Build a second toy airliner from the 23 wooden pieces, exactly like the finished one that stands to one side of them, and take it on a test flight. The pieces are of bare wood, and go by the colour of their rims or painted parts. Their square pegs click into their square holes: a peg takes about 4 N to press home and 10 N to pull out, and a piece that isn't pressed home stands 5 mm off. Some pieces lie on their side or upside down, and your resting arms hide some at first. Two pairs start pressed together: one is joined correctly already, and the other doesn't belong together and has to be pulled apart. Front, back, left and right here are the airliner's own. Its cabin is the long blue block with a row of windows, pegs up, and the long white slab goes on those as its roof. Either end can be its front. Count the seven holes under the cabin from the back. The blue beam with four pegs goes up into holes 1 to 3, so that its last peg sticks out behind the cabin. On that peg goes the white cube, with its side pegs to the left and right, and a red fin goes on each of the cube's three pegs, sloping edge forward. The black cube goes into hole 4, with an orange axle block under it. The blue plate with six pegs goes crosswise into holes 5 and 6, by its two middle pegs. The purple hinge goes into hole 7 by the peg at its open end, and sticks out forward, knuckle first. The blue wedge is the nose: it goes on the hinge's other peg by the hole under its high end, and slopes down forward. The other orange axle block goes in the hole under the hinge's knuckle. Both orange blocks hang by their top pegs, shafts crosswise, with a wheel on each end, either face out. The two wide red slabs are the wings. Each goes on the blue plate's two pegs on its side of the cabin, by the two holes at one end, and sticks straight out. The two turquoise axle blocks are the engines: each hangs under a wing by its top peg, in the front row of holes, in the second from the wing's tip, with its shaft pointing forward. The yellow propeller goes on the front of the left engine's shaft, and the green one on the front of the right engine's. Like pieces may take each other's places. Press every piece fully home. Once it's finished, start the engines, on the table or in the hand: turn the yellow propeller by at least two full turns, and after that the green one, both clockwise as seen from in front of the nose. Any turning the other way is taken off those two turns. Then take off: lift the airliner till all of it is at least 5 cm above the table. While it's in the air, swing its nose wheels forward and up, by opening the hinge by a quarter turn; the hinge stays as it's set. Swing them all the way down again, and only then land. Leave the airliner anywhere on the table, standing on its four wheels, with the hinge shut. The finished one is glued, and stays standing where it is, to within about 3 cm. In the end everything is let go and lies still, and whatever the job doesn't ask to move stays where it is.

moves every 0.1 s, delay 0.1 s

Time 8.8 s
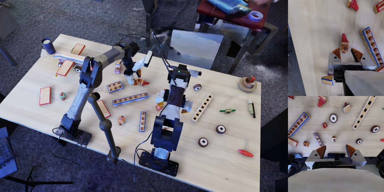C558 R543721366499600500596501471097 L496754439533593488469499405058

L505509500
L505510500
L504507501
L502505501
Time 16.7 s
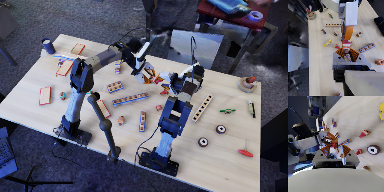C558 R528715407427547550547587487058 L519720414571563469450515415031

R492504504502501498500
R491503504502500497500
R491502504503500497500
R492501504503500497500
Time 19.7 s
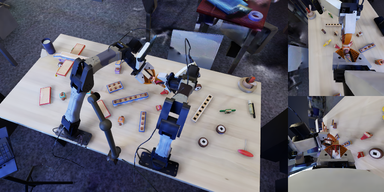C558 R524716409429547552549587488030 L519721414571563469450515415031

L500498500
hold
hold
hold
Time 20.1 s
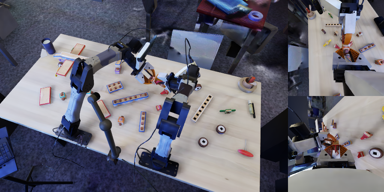C558 R524716409429547552549586488030 L519721414571563469450515415031

L500498499
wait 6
R502499499 L495503504500499501490
R504498498 L491508508500498502490
R505497497 L488512510501497504490
R507495496 L485516513501496506490
R507492497502500500490 L482519517502495508490
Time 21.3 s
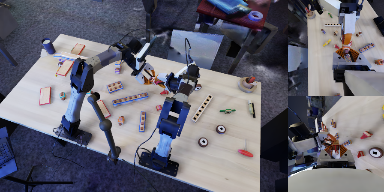C558 R524717409428548551549586487030 L519721413571563468449514415031

R509489498504501499490 L478522521503494510490
R509489498504502500490 L478522521503494510490
R511488498504503500490 L475525524503492512490
R512487499504503500490 L473528526503492514490
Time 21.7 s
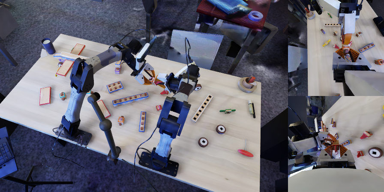C558 R524717408428548550549586488030 L519722413571563468449514415031

R513486499504503500490 L471530527503491514490
R513486499504503500490 L471530526503491514490
R514485499504504500490 L469531528503491515490
R515484499505504499490 L467534529504490516490
R516484499505504499490 L466535531504490517490
R517483499505505499490 L464537532504489518490
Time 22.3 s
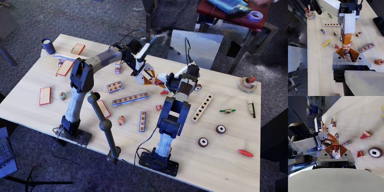C558 R524717408428548550550586488030 L519722413571563468449514415031

R518482499505505499490 L463538533504489519490
R518482499505505499490 L463538533504489519490
R517482499505505499490 L463538533504489519490
R517482499505505499490 L464537533504489518490
R518482499505505499490 L464537533504489519490
R517482499505505499490 L464537533504489519490
R517483499505505499490 L463537533504489519490
R518483499505505499490 L464537533504489518490
R518483499505505499490 L464537533504489518490
R519482498505505499490 L460540536504489519490
R521480497505505499490 L457542538504489519490
R522479496505505499490 L453546541505488521490
R522480496505505499490 L453546541505488521490
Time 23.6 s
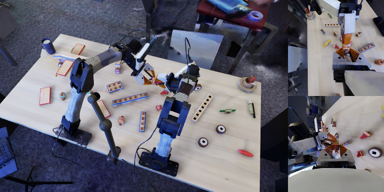C558 R524717408428549550550586488030 L519721413571562468449514415031

R522481496505505500490 L453547541505488521490
R521481497505505500490 L453547542506487522490
R521482497505505500490 L453547542506487522490
R521482497504506500490 L453548542506487522490
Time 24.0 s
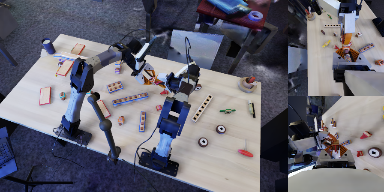C558 R524717408428549550550586489030 L519721413572561467449515415031

R521482497504506500490 L452548542506487522490
R521482497504506501490 L452548542506487522490
R521482497504506500490 L452548542506487523490
R521482498504506500490 L452548542506487523490
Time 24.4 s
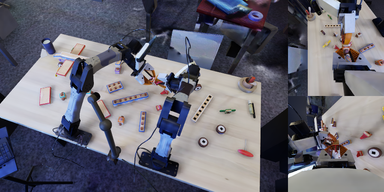C558 R524717408428549550551586489030 L519721413572561467449515416031

R520482497504506500490 L452548542506487523490
R521482498504506500490 L452548542506487523490
R521482497504506500490 L452548542506487523490
R521482498504506500490 L452548542506487523490
R500500500500500500490 L500500500500500500490
hold
L497502502
R503499500 L497503504
R505498499 L494505506
R506497497 L490507508
R506496496 L487512512501498504490
R508495495 L483517515501496506490
R510494496 L481520518502495508490
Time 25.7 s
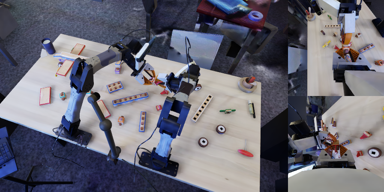C558 R524717408428549549551585490030 L519721412572561466449514415031

R511493496501502500490 L479524520503495509490
R512492497501503500490 L477525523504494511490
R512492497501504500490 L477525523504494511490
R513492497501504500490 L475527524504494511490
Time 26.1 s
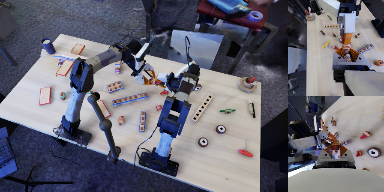C558 R524717407428549548552585490030 L519721412572560466449513415031

R514491497502504500490 L474529525504493512490
R515490497502505500490 L472531526504493513490
R516489498502505500490 L471532528504492514490
R516489497502505500490 L470533528504492515490
R516489497502505500490 L470533528504492515490
R516489498502505500490 L470533528504492514490
R516489498502505500490 L470533528505492514490
R516489497502505500490 L470533528504492515490
R516489497502505500490 L470533528504492515490
R516488498502505500490 L469533528504492515490
R516489498502505500490 L470532529505492515490
R516489498502505500490 L470532529505492515490
R517487497502505499490 L469533529505492515490
R518486497501505498490 L468534530505491516490
R519485496503507498490 L468535531505491516490
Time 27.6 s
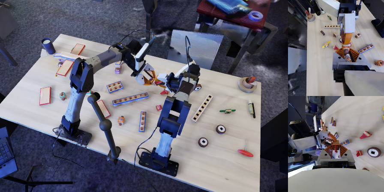C558 R524717407428550548552585490030 L519721412573560465448514415031

R520485495504510497490 L466536532505491517490
R521486495506509500490 L465538533505491517490
R522485494508507502490 L464539533505490518490
R523484495506504503490 L464539534505489519490
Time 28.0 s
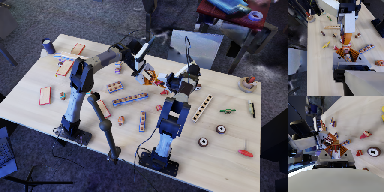C558 R524716407429550549552585490030 L520721412573559465448515416031

R524483495504501503490 L462540535505489519490
R523482495502501501490 L461541535504488520490
R523481496500501499490 L460541536505489519490
R521482495501505496490 L459541535504489520490
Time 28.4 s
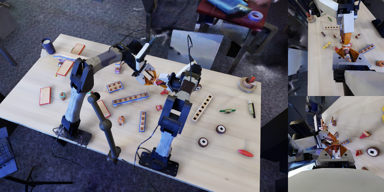C558 R526716407426549547551585490030 L521720412573559466448516416031

R521482494502508495490 L458542535504489520490
R520484494504511496490 L458544535505489521490
R520485494507513497490 L458544535505489521490
R520485494506510498490 L457544535504489521490
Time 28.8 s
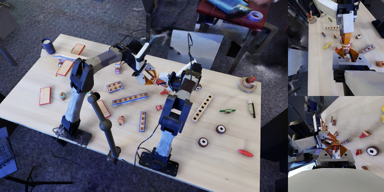C558 R526716407427550547552585489030 L521720412574558466448516416031

R521485496505506499490 L457544535503488521490
R521484497504505500490 L458543537503487521490
R521484497504505500490 L458544537503487521490
R521484497504505500490 L458544537503487522490
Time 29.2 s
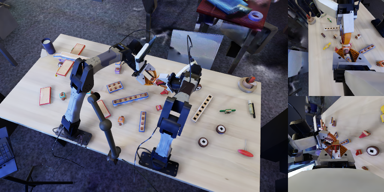C558 R526716406428550548552585490030 L521720411574558465447517417031

R521485497504506500490 L458544537503487522490
R521485497504506500490 L458544537503487522490
R521485497504506500490 L458544537503487522490
R521485497504506500490 L458544537503487522490
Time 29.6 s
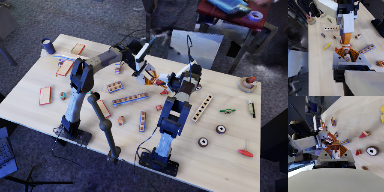C558 R526716406428550548552585490030 L521720411574558465447517417031

R521485497504506500490 L458544537503487522490
R520480497504506499490 L458544537503487522490
R521475497505507498490 L458544537503487522490
R520470497505507497490 L458544537503487522490
R520466497506507496490 L457544537503487522490
R519463496508507496490 L457545538503487522490
R519460496510507496490 L456547538504487523490
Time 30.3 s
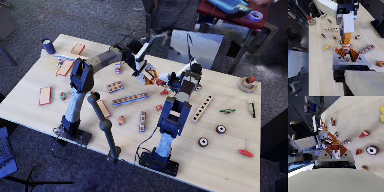C558 R526715406429551548553584489030 L521719411574557464447518417031

R518461497509506496490 L456548538504487523490
R518462497508504496490 L456549538504486523490
R518463497507505494490 L456550538504486524490
R517467497507506493490 L455554538503486525490
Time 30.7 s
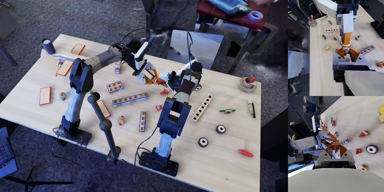C558 R526712406430553548555583489030 L522717411576555465447519417031

R516472496508508495490 L454559537502487526490
R516474496509509495490 L453561537502487527490
R516474496509508496490 L453561537502487527490
R516475497509505497490 L453561537502486527490
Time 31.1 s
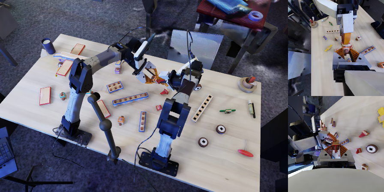C558 R527711406431553549555582488030 L522715411576554465447521418031

R516476497508504498490 L453562538501485528490
R516476497508504498490 L453562538501485528490
R516476498508505498490 L453562538501485528490
R516476498508505498490 L453562538501485528490
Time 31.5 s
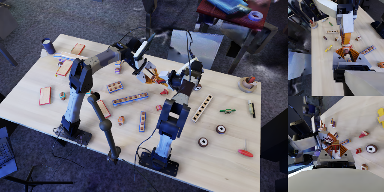C558 R527711406431553549556582489030 L522715411576554465447522418031

R516476497508505498490 L453562538501485528490
R516476498508505498490 L453562538501485528490
R516476498508505498490 L453562538501485528490
R516476498508505498490 L453562538501485528490
R517473496508506497490 L453562538501485528490
R518471494507506496490 L453562538501485528490
R518469492507507494490 L453562538501485528490
R519467491507508493490 L453562538501485528490
R520465489507508492490 L453562539502485528490
R520464488507509492490 L453562539502485528490
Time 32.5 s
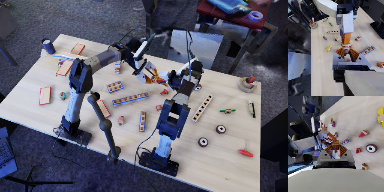C558 R528710405433555550557581487030 L521717412575557466448520417031

R514464490507507493490 L462553530500489522490
R503475491504504494490 L485533506499497513490
R500483492502503496490 L502513491500502505490
R500484492501504496490 L508498489501503500490
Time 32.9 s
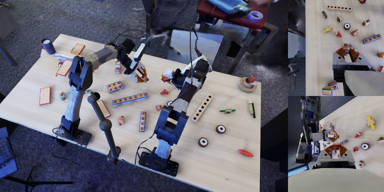C558 R533703403441557557562577486030 L507733424564573477457509410031

R500482491502504496490 L508493494501502498490
R500479491503504495490 L504492500501501497490
R499480494504503496490 L502492503501500497490
R499483496504502497490 L502492503501500497490
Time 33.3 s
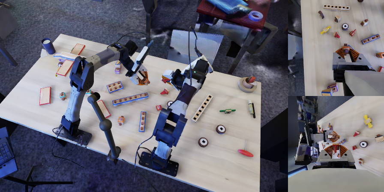C558 R534702401445560557564575483030 L509734421562574475454508411031

R499486498504501498490 L503492502
R498487498504500499490 L503492501
R498486499504500499490 L503492501
R498486499504500499490 L503492501
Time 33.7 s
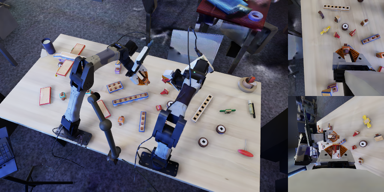C558 R534701400446561558565574482030 L509734421562574475454508411031

R498487499504500499490 L503493501
R498490499503500499490 L502493501
R499494499 L502494501
R499498501 L501496500
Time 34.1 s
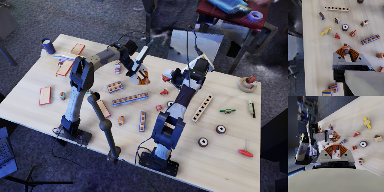C558 R534698400447560560566574484030 L509733421563573475454509412031

L500497500
L500498500
L499498500
hold
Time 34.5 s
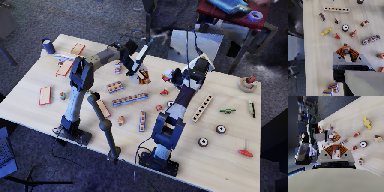C558 R534697400447560560566574484030 L510732421564573475454510412031

hold
hold
hold
hold
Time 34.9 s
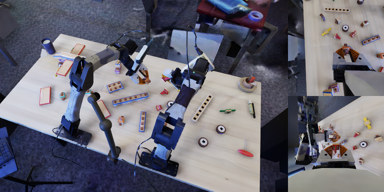C558 R534697400447560560566574484030 L510731421564573476454511412031

hold
L491501497497495504490
L483500494495491507490
L472500491493485510490
L464502492492481514490
L459506495491478516490
L457508497491476517490
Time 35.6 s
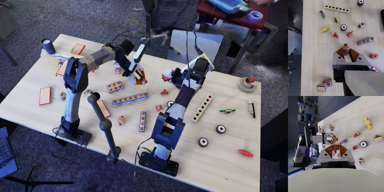C558 R534697400447560560566574484030 L504728418563575478463504407031

L455512495491475517490
L453513494491474517490
L454512494492474517490
L454512495492473516490
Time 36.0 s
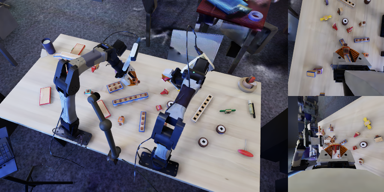C558 R534697400447560560566574485030 L492727415558580486484494401031

L454513494493473516490
L452515493493473516490
L453515493494473515490
L453515493494472514490
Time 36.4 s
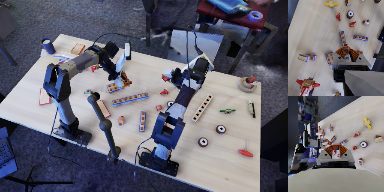C558 R534698400447560560566574485030 L480726412552585494508488401031

L453516493494472514490
L453516493495472513490
L453517493495472513490
L453517491496471513490
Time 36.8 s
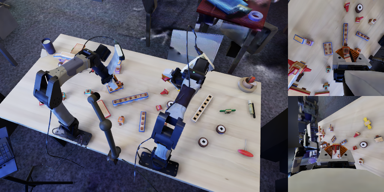C558 R534698400447560560566574485030 L468727408545589502532486406031

L454518491496471512490
L454519490496471512490
L454520491497470512490
L454520491497470512490
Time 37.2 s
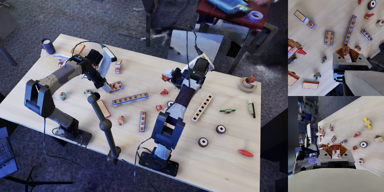C558 R534698400447560560566574485030 L456729404538592511555486418031

L454521490498470511490
L454521490498469510490
L454522489499469510490
L455523490499469510490
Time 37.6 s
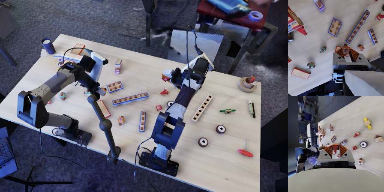C558 R534698400447560560566574485030 L445732400530594519575489435031

L456524490500469509490
L456525490500468509490
L457525490501468508490
L458525491502468508490
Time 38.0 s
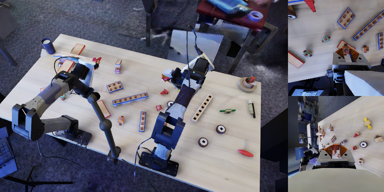C558 R534698400447560560566574485030 L435737394521594526590491457031

L459527492503468507490
L460528493503468507490
L463529495503470506490
L468527498503473506490
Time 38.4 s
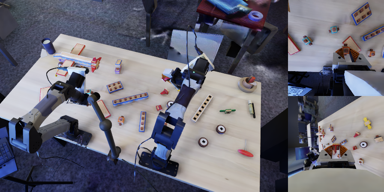C558 R534698400447560560566574485030 L426743390512594532598493483031

L472525500503477506490
L478517503503484506490
L482516504502488506490
L485515505502491506490
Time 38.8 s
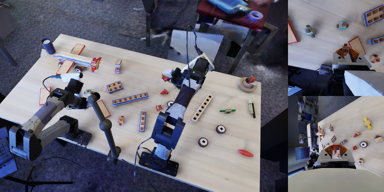C558 R534698400447560560566574485030 L421749388507593536600493499031

L486517504501492506490
L486516504501493506490
L487515505501494506490
L487514505501494506490
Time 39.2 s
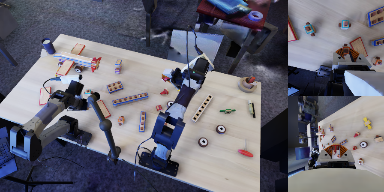C558 R534698400447560560566574485030 L420752388506593537600493502031

L487514504501494506490
L487513503501494506490
L487510503501495507490
L487508503501495507490
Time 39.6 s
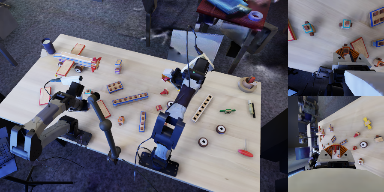C558 R534698400447560560566574485030 L420755388505593537600493504031

L487506504501496506490
L487506503500496506490
L488507502500496506490
L489507501500497506490
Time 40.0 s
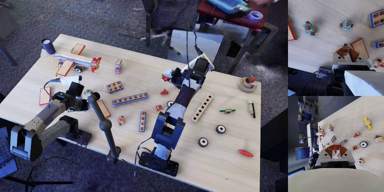C558 R534698400447560560566574485030 L420755389505592538600493505031

L490506501499497506490
L492504501499498505490
L495502501500498503490
L498500501
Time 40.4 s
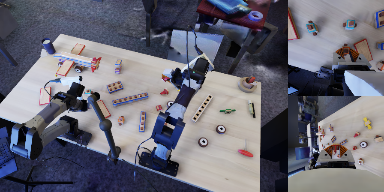C558 R534698400447560560566574485030 L417756389499593537600498507031

hold
hold
hold
hold
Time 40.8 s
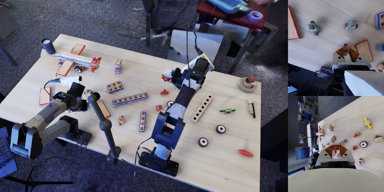C558 R534698400447560560566574485030 L416756389498593538600499509031

hold
hold
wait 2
L500500499500500500521
L500500499500500500521
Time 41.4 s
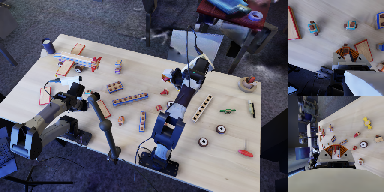C558 R534698400447560560566574485030 L417756389498592538600499509031

L500500499499500500519
hold
hold
hold
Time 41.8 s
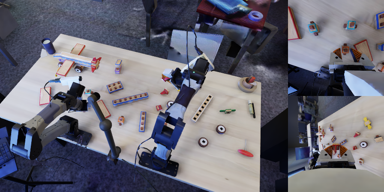C558 R534698400447560560566574485030 L417756389498592538600498508050

R500508498496504501490 L500495497
R500516497491508501490 L501489495500501499500
R500524494486512501490 L501481494
R502525492484515499490 L503474494
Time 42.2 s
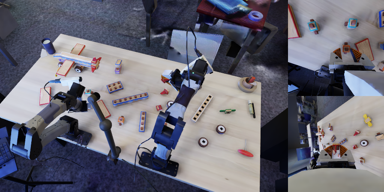C558 R532702399446562558563575479030 L416756387497593536600500509050

R504526488483517498490 L505470498
R505525486482519497490 L505470501
R506523484482520496490 L506470511501498499500
R507522484483520496490 L509467520
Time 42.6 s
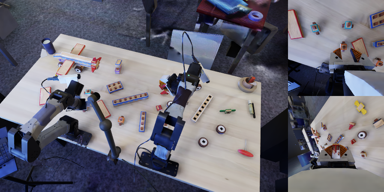C558 R531712396452572551557569456030 L418748388500592538600497507050

R509516487487516496490 L508473520
R510516485487517495490 L506481514503499499500
R509518483485518495490 L502490506503499499500
R508522477483520495490 L501493504503499499500
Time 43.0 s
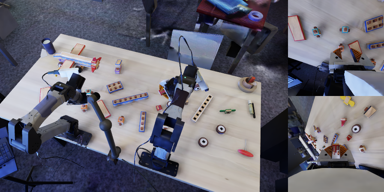C558 R531719392459580545550560438030 L420742392499593537600498509050

R509523475482521495490 L501493504503500500500
R510523472482523494490 L501493504
R511522471481523494490 L501494504
R511521469481524493490 L500494504
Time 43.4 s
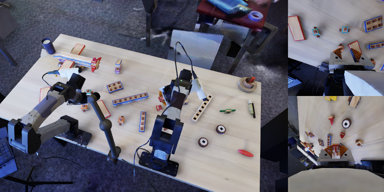C558 R530727385467587535539547421030 L420742392499593537600498509050

R513520468482524493490 L500494503
R513519465482524492490 L501495503
R514518464482524491490 L500498501
R514516464482525490490
